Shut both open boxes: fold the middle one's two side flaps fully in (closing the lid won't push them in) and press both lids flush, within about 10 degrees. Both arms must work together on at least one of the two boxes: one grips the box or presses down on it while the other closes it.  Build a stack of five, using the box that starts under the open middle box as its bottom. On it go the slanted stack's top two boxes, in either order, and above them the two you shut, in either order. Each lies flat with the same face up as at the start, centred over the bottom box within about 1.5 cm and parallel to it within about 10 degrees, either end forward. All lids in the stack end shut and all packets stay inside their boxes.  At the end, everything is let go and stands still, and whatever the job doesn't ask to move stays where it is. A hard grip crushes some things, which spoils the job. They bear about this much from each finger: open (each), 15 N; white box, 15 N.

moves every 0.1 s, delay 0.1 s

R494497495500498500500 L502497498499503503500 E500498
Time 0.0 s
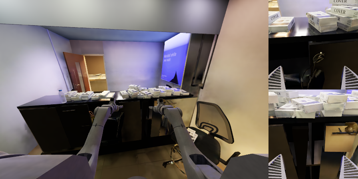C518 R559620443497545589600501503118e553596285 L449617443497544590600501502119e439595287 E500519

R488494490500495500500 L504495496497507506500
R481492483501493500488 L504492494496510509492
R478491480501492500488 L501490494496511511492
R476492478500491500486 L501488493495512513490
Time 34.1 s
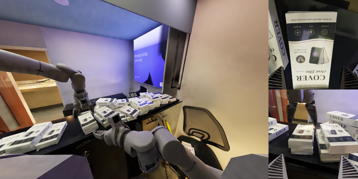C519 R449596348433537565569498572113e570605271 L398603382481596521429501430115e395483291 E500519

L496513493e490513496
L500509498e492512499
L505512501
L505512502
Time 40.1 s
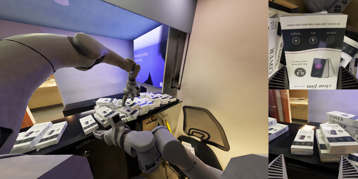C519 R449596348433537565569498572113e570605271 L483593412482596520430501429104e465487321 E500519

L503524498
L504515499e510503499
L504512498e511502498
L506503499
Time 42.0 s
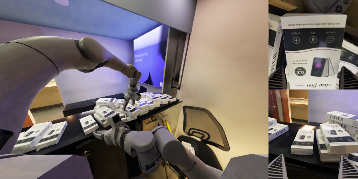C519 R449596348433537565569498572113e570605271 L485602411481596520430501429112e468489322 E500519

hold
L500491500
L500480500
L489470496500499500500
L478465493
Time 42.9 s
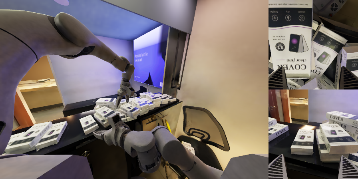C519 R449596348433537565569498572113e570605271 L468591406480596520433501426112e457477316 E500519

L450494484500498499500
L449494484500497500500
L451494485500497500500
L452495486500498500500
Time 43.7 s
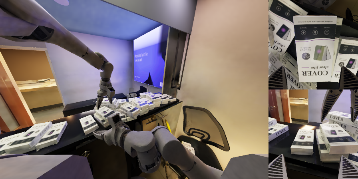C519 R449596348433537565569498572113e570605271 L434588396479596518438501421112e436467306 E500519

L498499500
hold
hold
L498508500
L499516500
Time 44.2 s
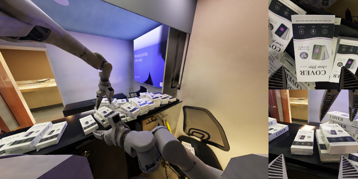C519 R449596348433537565569498572113e570605271 L433588395479596518439501421112e434467306 E500519

L500527499
L499532499
L499529498e490514511
L499524498e488513509
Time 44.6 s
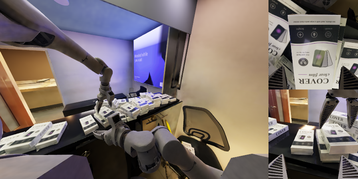C519 R449596348433537565569498572113e570605271 L434596396479596519438502421112e434470309 E500519

L498519497
L499514498
L501507500
L501504500
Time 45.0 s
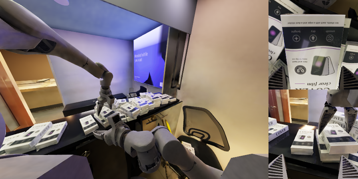C519 R449596348433537565569498572113e570605271 L433602395479596518439501421112e432473311 E500519

L501502500
L501502500
L501502500
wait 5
L500500500500499500487
L500500500500499500487
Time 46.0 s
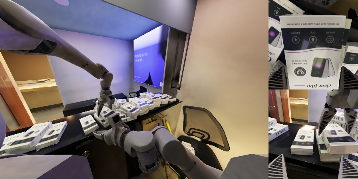C519 R449596348433537565569498572113e570605271 L433603395479596518439501421108e432473311 E500519

L500500500500500500495
hold
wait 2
L501493498
L501486496
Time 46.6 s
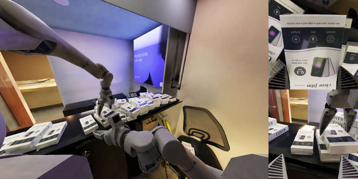C519 R449596348433537565569498572113e570605271 L433603395479596518439501421101e431473311 E500519

L482487490
L463492485500502500500
L450496484500503500500e453501477
L450496485501503499500e447506474
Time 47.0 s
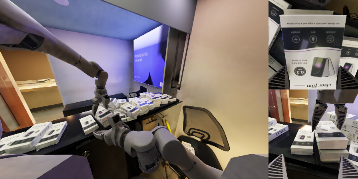C519 R449596348433537565569498572113e570605271 L426600391478596517438500422101e427471307 E500519

L448499482500502498500
L449498481500503499500
L461495488e460514474
L472495493e463517477
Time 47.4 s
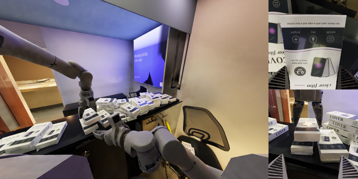C519 R449596348433537565569498572113e570605271 L403600384479596519434500425101e409474297 E500519

L485500494
L494500497
L497498500
L497499500
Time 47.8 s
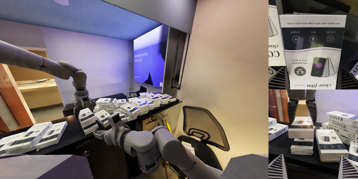C519 R449596348433537565569498572113e570605271 L398599382480596519434501425101e401477293 E500519

L497499500
L497499500
L498499500
hold
hold
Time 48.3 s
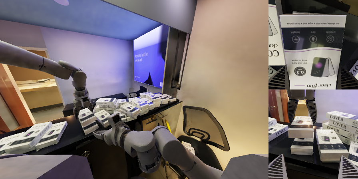C519 R449596348433537565569498572113e570605271 L398599382480596519434501425101e400478293 E500519

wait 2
L500509500500501500500
L500518500500502500500
L502527499e488519505
L501531499e487523506
L501527497
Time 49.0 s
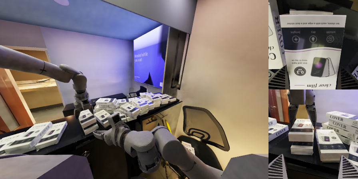C519 R449596348433537565569498572113e570605271 L397603383479596521432501427101e399480293 E500519

L502518498
L503507501
L502503501e496506499
L502501502e496505499
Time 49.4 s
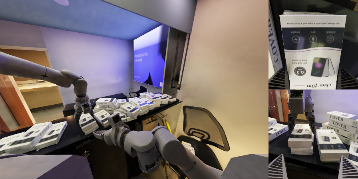C519 R449596348433537565569498572113e570605271 L397610382480596520432501426101e397485295 E500519

L502503499
L501502499
hold
hold
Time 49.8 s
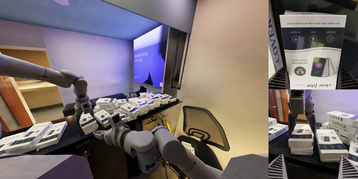C519 R449596348433537565569498572113e570605271 L397611382480596520432501426101e396486295 E500519

hold
L501501500500500500506
L501501500500500500506
L501501500500500499505
L500500501
hold
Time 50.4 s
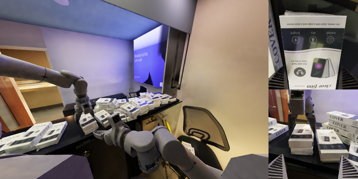C519 R449596348433537565569498572113e570605271 L397611382480596520433501426106e396486295 E500519

hold
L501489500
L501479500
L512468505
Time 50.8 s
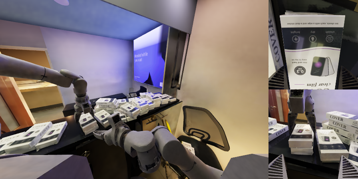C519 R449596348433537565569498572113e570605271 L397609382480596520432501426107e396485294 E500519

L523463509
L536473513500499501500
L545486516
L549497514499498501500
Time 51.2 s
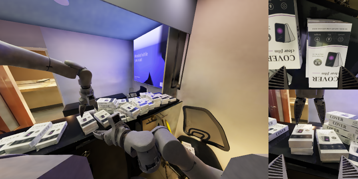C519 R449596348433537565569498572113e570605271 L409597387481596521433503426107e402480296 E500519

L548499512
L536499510499498501500e537488521
L526500507e534488516
L513497507
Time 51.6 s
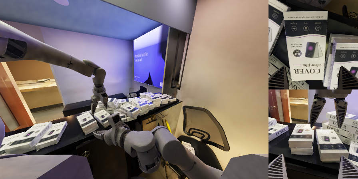C519 R449596348433537565569498572113e570605271 L426596391481596519434502425107e413476304 E500519

L504497504
hold
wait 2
L501508501
L502516501
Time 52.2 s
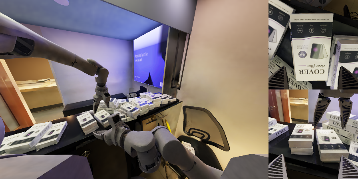C519 R449596348433537565569498572113e570605271 L429596392480596519434501425107e418475306 E500519

L501526499
L500532498e508508512
L499529498e509507511
L500522498
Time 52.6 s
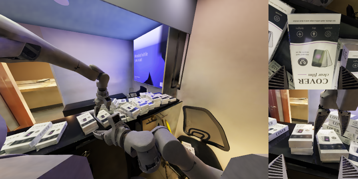C519 R449596348433537565569498572113e570605271 L429605393480596520435502424107e419477309 E500519

L500516498
L499512498
L499507499
L498503499
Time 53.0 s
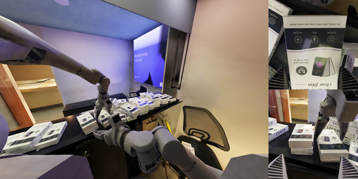C519 R449596348433537565569498572113e570605271 L430610392480596519435502424107e420479311 E500519

L498501500
L498501500
L498501500
L498501500
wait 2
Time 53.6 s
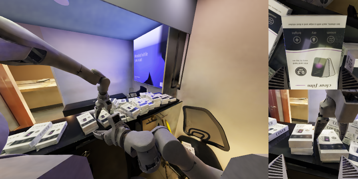C519 R449596348433537565569498572113e570605271 L429611392480596519435502424107e420479311 E500519

hold
L500500500500500500491
L500500500500500500491
L500500500500500500495
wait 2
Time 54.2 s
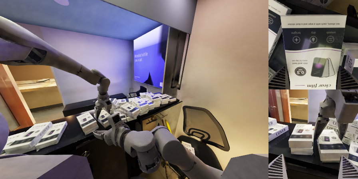C519 R449596348433537565569498572113e570605271 L429611392480596519435501424101e420479311 E500519

hold
L500493500
L500486499
L495472496
L491463493
L473473490500502499500
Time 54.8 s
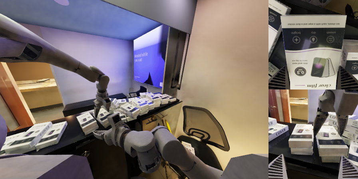C519 R449596348433537565569498572113e570605271 L427604391479596519435501424101e418477308 E500519

L457487487500503499500
L450495486500504499500
L453495489501504499500
L459497491501503499500
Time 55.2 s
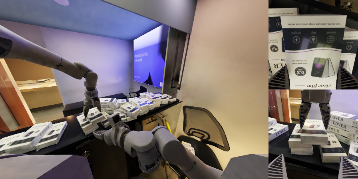C519 R449596348433537565569498572113e570605271 L409601386479596519431500427101e408476299 E500519

L467499493e468517479
L483503497e474518487
L495509498
L501507498
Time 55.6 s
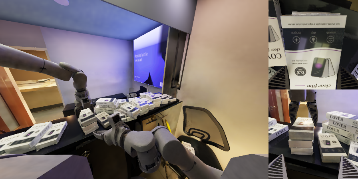C519 R449596348433537565569498572113e570605271 L398601383480596521430501429101e399480293 E500519

hold
hold
hold
L501501500500501499513
L501501500500501499513
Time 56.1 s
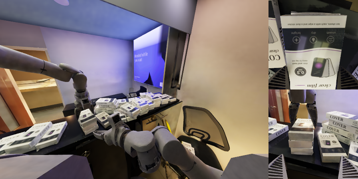C519 R449596348433537565569498572113e570605271 L398602383480596521430501429103e398481293 E500519

L500500500500500499509
hold
hold
hold
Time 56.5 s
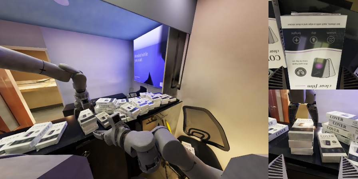C519 R449596348433537565569498572113e570605271 L398603383481596521430501429112e398481293 E500519

hold
L501488500
L501477500
L507461503
L514450507
L531464513
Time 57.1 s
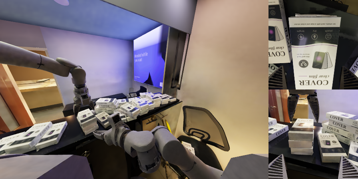C519 R449596348433537565569498572113e570605271 L400592383482596520430502429112e400478291 E500519

L545483516
L552498516
L553504515
L553506516e547490529
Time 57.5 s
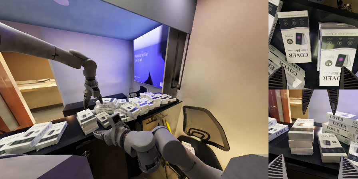C519 R449596348433537565569498572113e570605271 L416584389483596522430503429112e408473295 E500519

L553506516e550492528
L554503519
L555504519
L554506517499499502500
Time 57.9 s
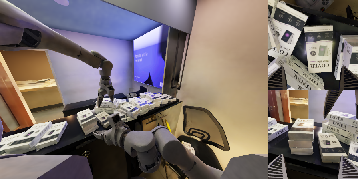C519 R449596348433537565569498572113e570605271 L438585396482596521430503429112e425470305 E500519

L554506516e550509523
L555507516
L556505517
L555506516
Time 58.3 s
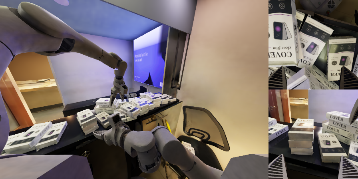C519 R449596348433537565569498572113e570605271 L462585404481596521430502428112e445474314 E500519

L554507515
L544507511
L536508507e540521506
L520506502e526512502
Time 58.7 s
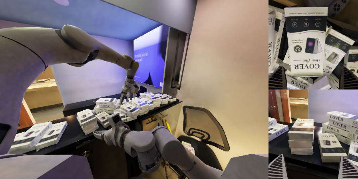C519 R449596348433537565569498572113e570605271 L481586410481596521431502428113e460482319 E500519

L510502500
L503502499
L502503499
L501503498
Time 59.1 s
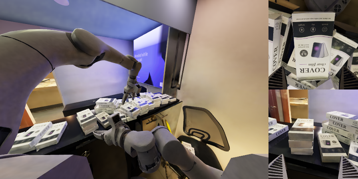C519 R449596348433537565569498572113e570605271 L484586411480596521430501428113e465484319 E500519

L501502498
hold
hold
hold
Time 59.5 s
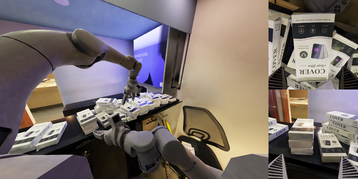C519 R449596348433537565569498572113e570605271 L484587411481596521430501428113e465485320 E500519

L500509500
L500517500
L500526501
L500531501
L499527501
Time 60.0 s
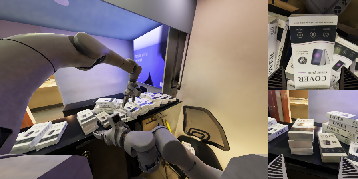C519 R449596348433537565569498572113e570605271 L485593410481596520430501428113e465486321 E500519

L498522501e508507502
L498515503e509505500
L503508502
L503502502
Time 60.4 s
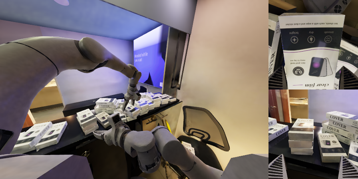C519 R449596348433537565569498572113e570605271 L484602410480596520430500428113e468489322 E500519

L501501501
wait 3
L500500502
hold
hold
L500500501500500500488
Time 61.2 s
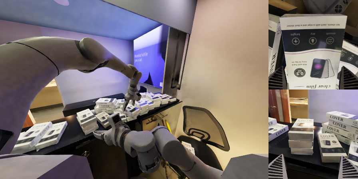C519 R449596348433537565569498572113e570605271 L485603410480596520430501429113e468490322 E500519

L500500501500500500488
L500500501500500500495
hold
hold
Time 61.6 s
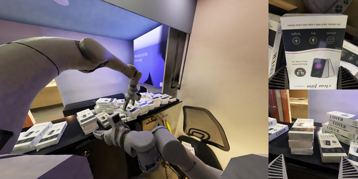C519 R449596348433537565569498572113e570605271 L485603411481596520430501428104e468489322 E500519

hold
L500493499
L500485499
L501465498
L501451498
L483453495
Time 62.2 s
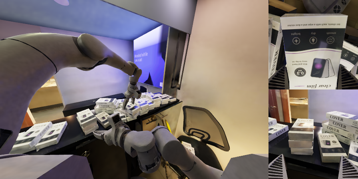C519 R449596348433537565569498572113e570605271 L484595409480596519430500428104e467486320 E500519

L466462490
L451477486
L446487485e467468480
L443493484e467473480
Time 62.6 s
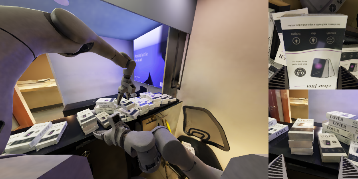C519 R449596348433537565569498572113e570605271 L470585405480596519430500428104e457475314 E500519

L449493483
L447494485
L446495484
L447495484
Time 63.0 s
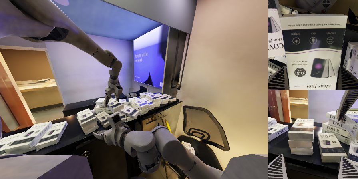C519 R449596348433537565569498572113e570605271 L447584398480596519430500428104e443467307 E500519

L447495484e452494479
L447495484e448498478
L447497482500501498500
L447498482
